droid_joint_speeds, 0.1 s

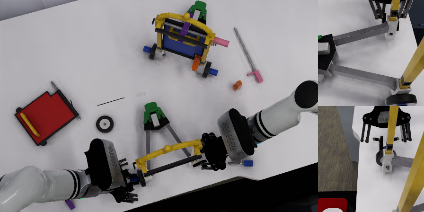R joints 24 114 -101 -43 75 66 257, 254 -71 40, -7 65 -76, 100 1 -7, 17. L joints -38 -92 157 60 66 34 -95, 250 91 38, -4 -54 -84, -100 -4 7, 14. Camera 163 50 978, 25 -7 -97, -27 -96 0

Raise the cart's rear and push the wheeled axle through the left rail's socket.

[0.00, 0.00, 0.00, 0.00, 0.00, 0.00, 0.00, 1.00, -0.01, 0.00, 0.03, 0.03, 0.02, -0.04, -0.06, 1.00]
